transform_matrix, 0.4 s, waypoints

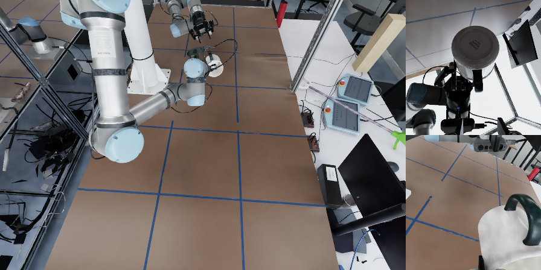R 395 -201 271, 17 76 -63, 93 10 36, 10. L 374 -102 397, 26 -95 -16, 92 19 35, 50. Camera 417 -1131 1001, -2 57 -82, 100 6 1
right matrix: -0.332 0.928 0.168 0.395 0.649 0.095 0.755 -0.201 0.685 0.359 -0.634 0.271; gripper: 0.010
left matrix: 0.304 0.916 0.261 0.374 0.236 0.193 -0.952 -0.102 -0.923 0.351 -0.157 0.397; gripper: 0.050

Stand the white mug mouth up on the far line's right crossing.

right matrix: -0.423 0.832 0.358 0.476 0.836 0.206 0.509 -0.248 0.350 0.515 -0.783 0.193; gripper: 0.000
left matrix: 0.299 0.917 0.262 0.373 0.241 0.193 -0.951 -0.099 -0.923 0.348 -0.163 0.396
